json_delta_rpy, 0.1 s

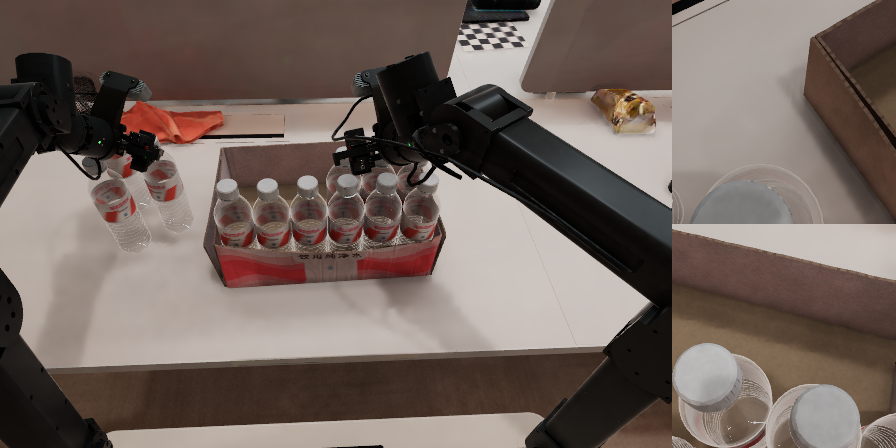R 400 -82 268, 71 23 -67, 30 -95 0, 49. L 470 290 214, 62 -32 -72, -46 -89 1, 47. Camera -119 8 714, 64 -4 -77, -5 -100 1

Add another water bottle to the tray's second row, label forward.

{"right": {"position": {"x": -11.3, "y": -26.1, "z": 5.5}, "rotation": {"roll": 0.5, "pitch": -1.6, "yaw": -2.0}, "grip": 0.63}, "left": {"position": {"x": 1.4, "y": -0.7, "z": -0.3}, "grip": 0.05}}
